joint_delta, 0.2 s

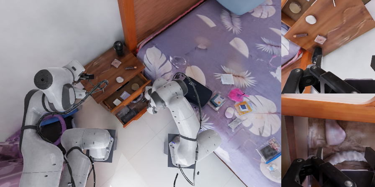R joints 33 68 -5 -116 -23 194 5, 424 -25 -241, 13 11 -99, -76 65 -3, 80. L joints 3 -63 8 -160 3 126 5, 347 365 402, 47 0 -88, -2 100 -1, 89. Camera 10 18 1163, 31 1 -95, 7 -100 1

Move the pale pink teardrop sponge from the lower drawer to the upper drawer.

R490557507567496484485500
